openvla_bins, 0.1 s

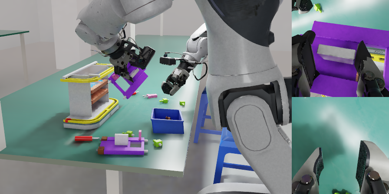R 94 -20 1382, -56 82 -15, -54 -21 82, 41. L -40 -82 1149, 46 53 71, -48 82 -31, 45. Camera 452, 0 -96 -29

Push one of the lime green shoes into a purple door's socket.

130 126 145 130 140 129 90 128 128 128 128 128 128 0
